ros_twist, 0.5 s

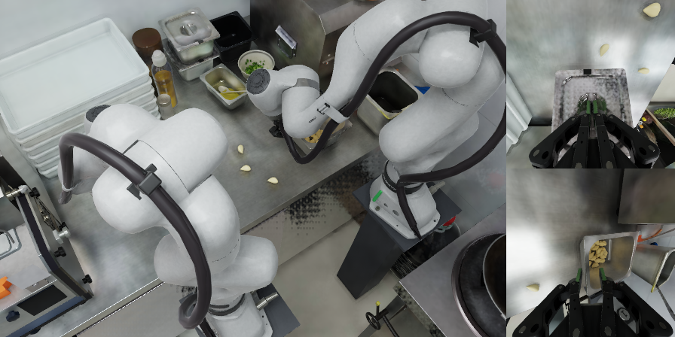R 317 -155 114, 2 -45 -89, 2 -89 45, 40. L 403 406 103, -1 13 -99, -100 -7 0, 8. Camera -319 431 1233, 44 -29 -85, -55 -83 0

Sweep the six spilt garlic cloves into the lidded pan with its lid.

right_twist: {linear: {x: 0.001, y: -0.010, z: -0.029}, angular: {x: -0.01, y: 0.00, z: 0.00}}
right_gripper: {position: 0.034}
left_twist: {linear: {x: 0.001, y: 0.001, z: 0.001}, angular: {x: 0.00, y: 0.00, z: 0.00}}
left_gripper: {position: 0.000}
